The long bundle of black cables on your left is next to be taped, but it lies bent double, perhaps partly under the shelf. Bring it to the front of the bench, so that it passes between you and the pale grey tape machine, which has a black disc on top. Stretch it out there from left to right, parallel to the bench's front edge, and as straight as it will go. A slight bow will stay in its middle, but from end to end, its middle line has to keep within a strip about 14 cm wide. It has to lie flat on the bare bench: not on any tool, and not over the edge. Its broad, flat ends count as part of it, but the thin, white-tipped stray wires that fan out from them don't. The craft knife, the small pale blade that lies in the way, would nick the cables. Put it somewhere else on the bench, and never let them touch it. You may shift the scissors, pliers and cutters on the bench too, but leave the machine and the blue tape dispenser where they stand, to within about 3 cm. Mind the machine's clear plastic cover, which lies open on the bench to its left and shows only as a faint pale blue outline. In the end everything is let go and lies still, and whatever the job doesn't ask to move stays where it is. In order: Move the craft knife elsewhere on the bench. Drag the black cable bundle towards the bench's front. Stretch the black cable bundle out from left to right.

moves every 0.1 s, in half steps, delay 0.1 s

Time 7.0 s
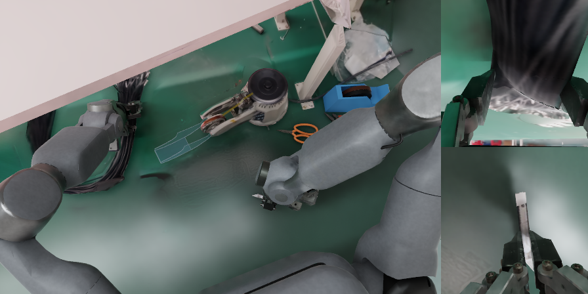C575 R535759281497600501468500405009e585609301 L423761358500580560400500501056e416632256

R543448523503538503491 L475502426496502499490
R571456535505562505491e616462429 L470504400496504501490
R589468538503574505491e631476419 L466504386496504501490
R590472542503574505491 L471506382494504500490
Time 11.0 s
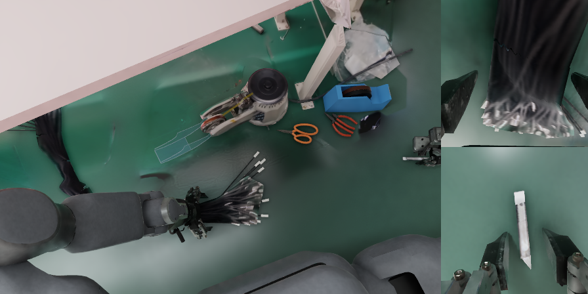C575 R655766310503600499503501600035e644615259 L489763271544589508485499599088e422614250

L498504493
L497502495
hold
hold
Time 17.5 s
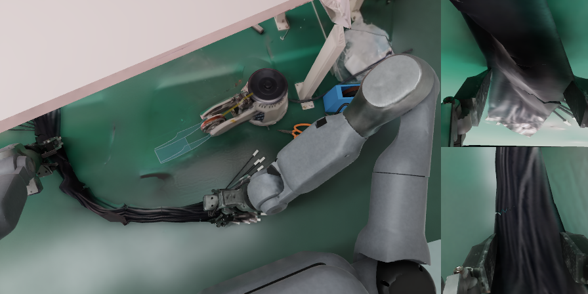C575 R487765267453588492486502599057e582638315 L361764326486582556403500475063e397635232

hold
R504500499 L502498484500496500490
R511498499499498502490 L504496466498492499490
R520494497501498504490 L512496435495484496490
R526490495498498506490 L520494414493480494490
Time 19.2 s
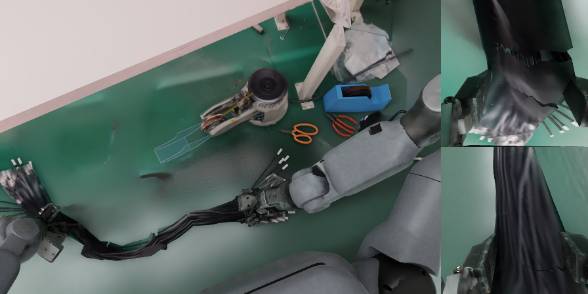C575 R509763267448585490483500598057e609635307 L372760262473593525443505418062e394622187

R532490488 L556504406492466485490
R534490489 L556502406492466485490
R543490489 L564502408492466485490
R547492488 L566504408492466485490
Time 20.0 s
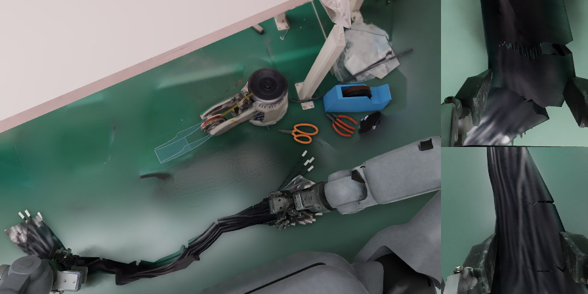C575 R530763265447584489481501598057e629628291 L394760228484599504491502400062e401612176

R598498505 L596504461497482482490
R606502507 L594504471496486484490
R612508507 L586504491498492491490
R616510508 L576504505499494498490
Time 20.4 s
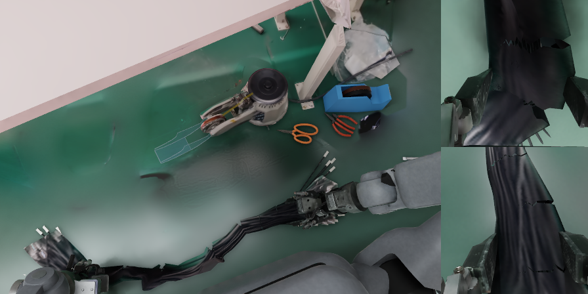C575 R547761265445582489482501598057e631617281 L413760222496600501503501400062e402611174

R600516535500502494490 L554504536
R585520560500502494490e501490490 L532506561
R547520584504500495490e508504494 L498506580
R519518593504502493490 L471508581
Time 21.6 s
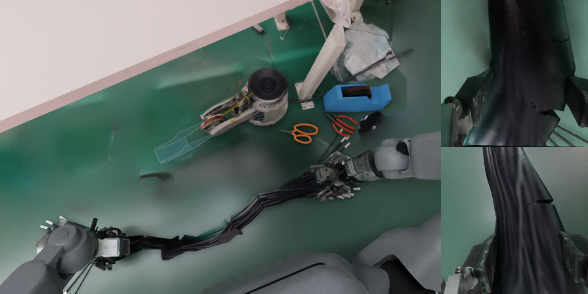C575 R559764285444582488482502598056e631616281 L423763243500600500503500400062e390634178

R519510514504502495490 L472500504500496506490e501502496
R519510514504502493490 L472500504500496506490
R520508512502500492490 L472500502500498508490
R520508510502500494490 L472500502500498508490
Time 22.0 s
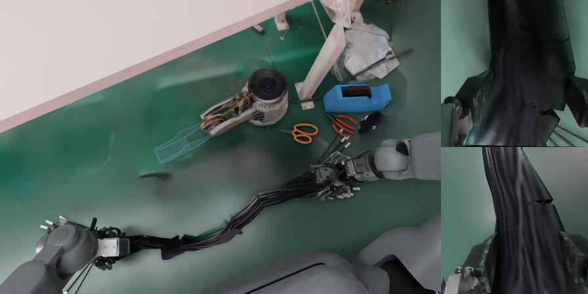C575 R559764285444582488482502598056e631616281 L423763243500600500504500400062e390635178

R520508512502500494490 L474500503500498508490
R520510512502500494490 L474500503500498508490
R520510512502500494490 L474500503500498508490
R519510514502502494490 L472500502500498506490
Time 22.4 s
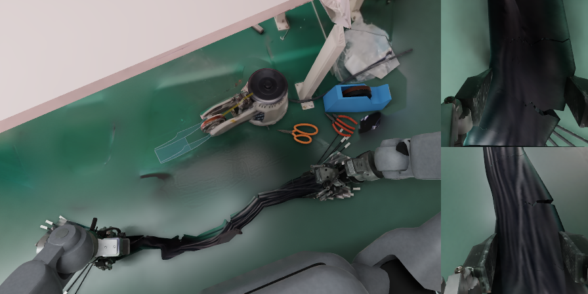C575 R559764285444582488482502598056e631616281 L423763244500600500504500400062e390635178

R519508514502502494490 L472500502500498506490
R520508512502500494490 L474500503500498508490
R520510512502500494490 L474500503500498508490
R521510512502500494490 L474500503500498508490
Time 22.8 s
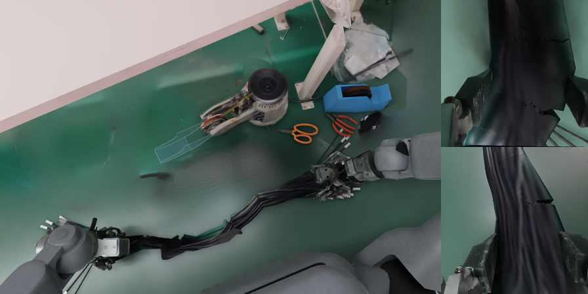C575 R559764285444582488482502598056e631616281 L423763244500600500504500400062e390635178

R521510512504500495490 L474500503500498506490
R520510512504500495490 L474500503500498506490
R520510512502502492490 L474500503500498506490
R520510512502502492490 L474500503500498508490
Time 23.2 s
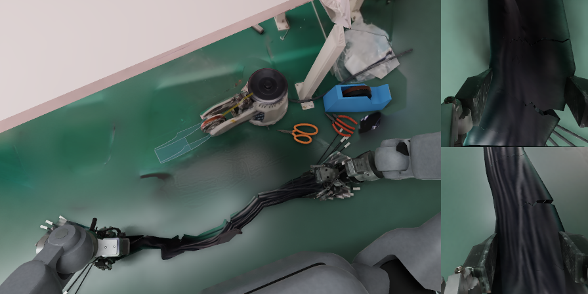C575 R559764285444582488482502598056e631616281 L423763244500600501504501400062e390635178

R520508512502500494490 L474500503500498508490
R520508512502500494490 L474500503500498508490
R519508514502500494490 L474500503500498506490
R519508514502500494490 L474500503500498506490
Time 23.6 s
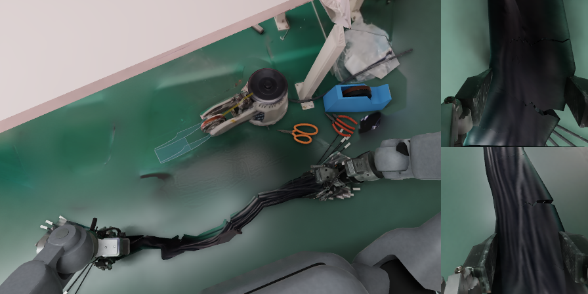C575 R559764285444582488482502598056e631616281 L423763244499600501504501400062e390635178

R517508519502500494490 L473500515500494506490
R516510525504500495490 L472500525500492506490
R509510534504502495490 L470500546500488508490
R506510537502502494490 L470500556500486508490
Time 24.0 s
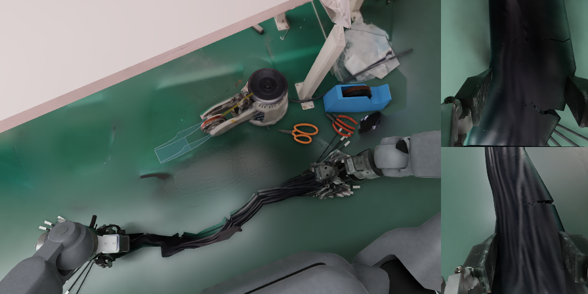C575 R559764287444582488482502598056e631617281 L423763246499600500506500400062e390635181

R505508533 L473500552502488507490
R505506526 L476500539503490505490
R508506515 L483500524503494505490
R509506511 L484498518503496505490
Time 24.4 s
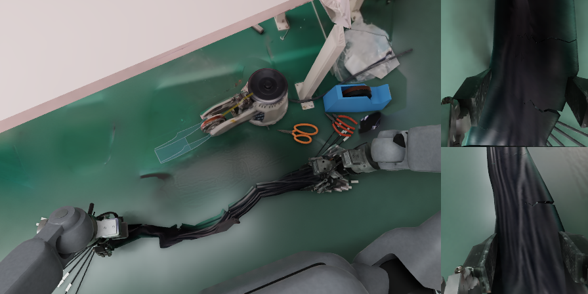C575 R558764291445583489482502598056e631617282 L421763253498600499512499401064e389634189

R509506507 L486498513
R509506505 L485498510
R509506505 L485498508
R509506505 L485498508
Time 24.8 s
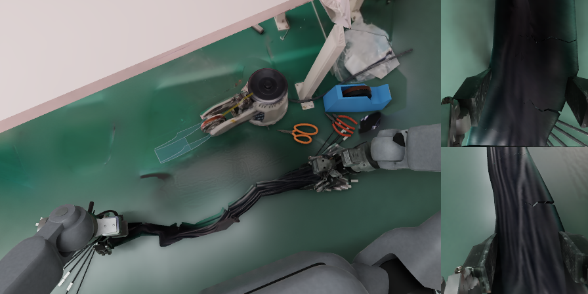C575 R558764292445583489483502598056e631618282 L421763254498600499513499401064e389634190

R509506505 L485498508
R509506505 L487498509
R509506505501500496533 L487498509503498503526
R509506505501500496533 L485498508503498503526
R509504505501500496529 L488500507501498502523
R500500500500498500512 L502502501500500500508
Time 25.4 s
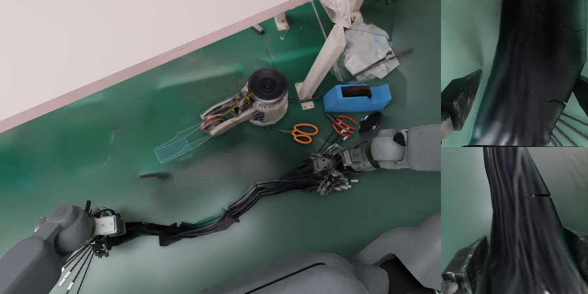C575 R559765293446584490483501599081e631618282 L418763255496600500514501401084e389634189

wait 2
R496498499
hold
R499478498 L500480500
R499458498 L500458500
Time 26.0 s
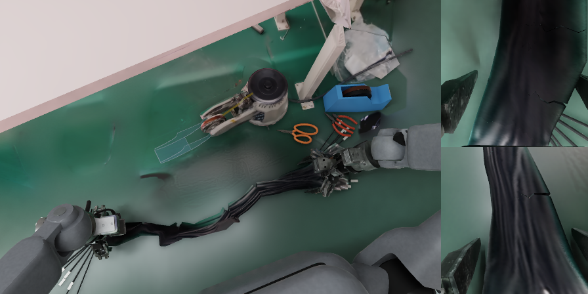C575 R559765293446584489482501598088e630616281 L419762255496600500514501401088e389633188

R501424504 L498424506
R504400509 L496400507
R511398541 L478398533
R517408565e484446446 L460408553
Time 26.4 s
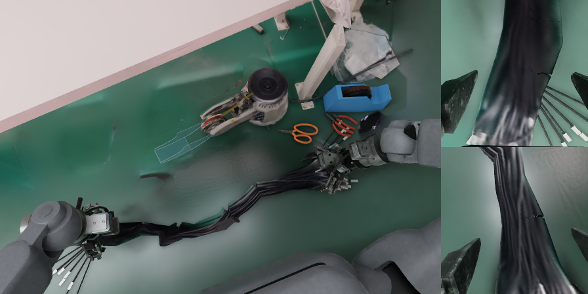C575 R559749293446583488482503598088e625604275 L418747255496600499513500401088e391630182

R524434592e502480470 L438430572
R522452606 L432450578
R518470588 L444472559
R514482562 L459482540
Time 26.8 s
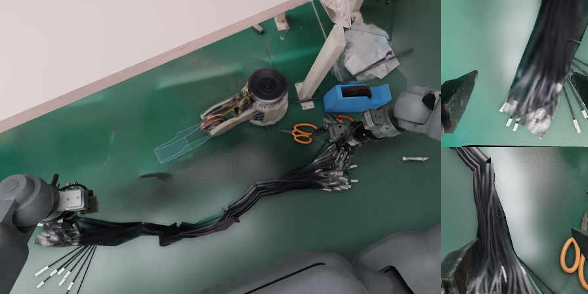C575 R563737309446583488482502598088e624599270 L408735268496600501513501401088e393624187

R508492529 L482492518
R502498513e509506498 L494498507
Re509506496
hold
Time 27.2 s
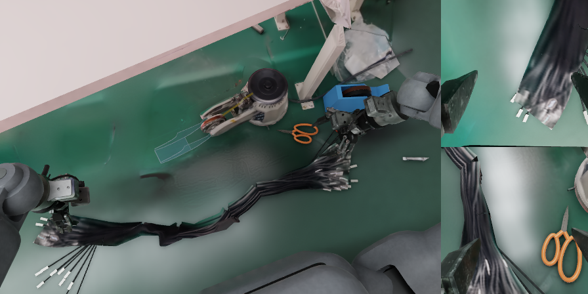C575 R564735314446584489482502598088e624600271 L404733272496600501514501401088e393622190

hold
hold
hold
hold
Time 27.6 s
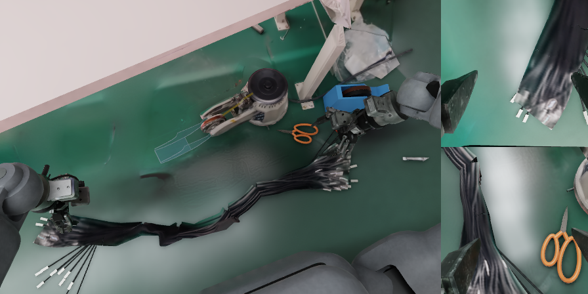C575 R564735314446584489482501598088e624600271 L404733272496600501514501401088e393622190

hold
hold
hold
hold
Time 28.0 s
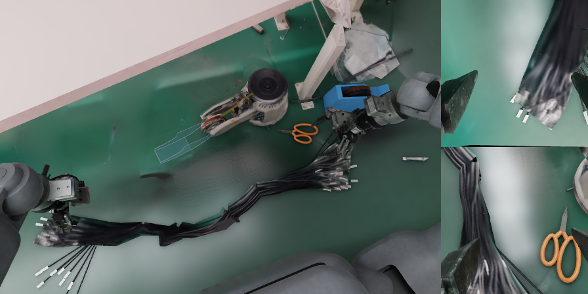C575 R564735314446584489482501598088e624600271 L404733272496600501514501401088e393622191

hold
hold
hold
hold
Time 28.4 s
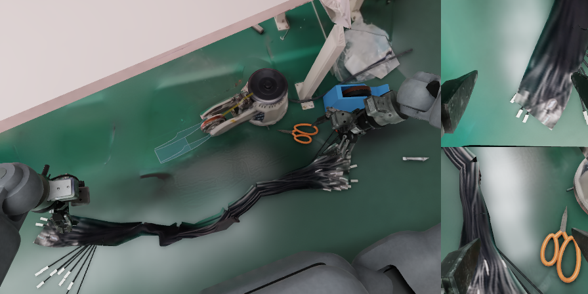C575 R564735314446584489482501598088e624600271 L404733272496600501514501401088e393622191

done
